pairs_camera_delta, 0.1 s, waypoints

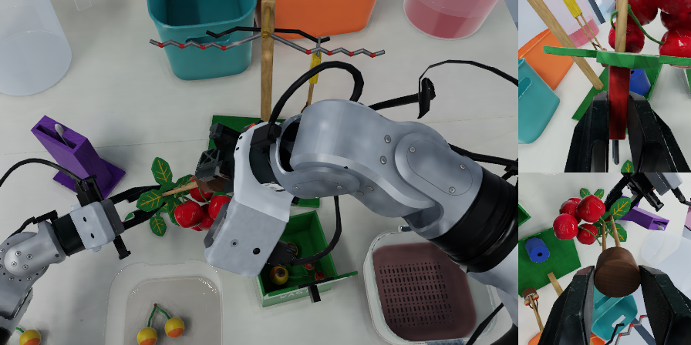R -40 4 442, -52 14 84, -82 -37 -44, 32. L -129 29 596, 85 -39 35, 39 92 8, 12. Camera 682, 0 -45 -89

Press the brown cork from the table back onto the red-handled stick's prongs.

R: position x=-4 y=+3 z=+10 rotation rx=-0.3 ry=+0.4 rz=+0.1 grip=-20 | L: position x=+0 y=+0 z=+0 rotation rx=-0.3 ry=-0.5 rz=-0.4 grip=-12
